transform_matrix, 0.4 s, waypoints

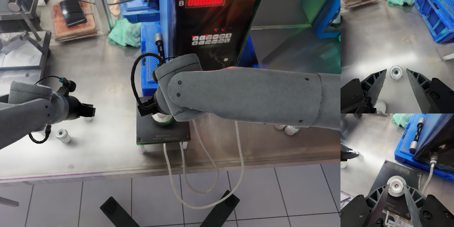R 445 11 153, 42 16 -89, 37 -93 1, 30. L 500 254 51, 48 -13 -87, -25 -97 0, 46. Camera 102 7 715, 49 -3 -87, -5 -100 0
right matrix: 0.827 0.371 0.423 0.445 0.337 -0.929 0.157 0.011 0.451 0.013 -0.892 0.153; gripper: 0.030
left matrix: 0.841 -0.248 0.480 0.500 -0.214 -0.969 -0.125 0.254 0.496 0.002 -0.868 0.051; gripper: 0.046

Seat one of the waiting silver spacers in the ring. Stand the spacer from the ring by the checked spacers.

right matrix: 0.823 0.371 0.431 0.444 0.333 -0.929 0.164 0.011 0.461 0.008 -0.887 0.152; gripper: 0.012
left matrix: 0.843 -0.245 0.478 0.500 -0.212 -0.969 -0.124 0.256 0.494 0.003 -0.869 0.072
